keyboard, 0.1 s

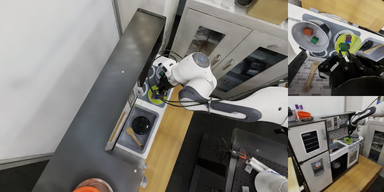R 83 756 287, -37 93 4, -11 0 -99, 24. Camera 841, 0 95 30, 100 0 0

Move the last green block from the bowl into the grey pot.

> d2 r8 w3 x24
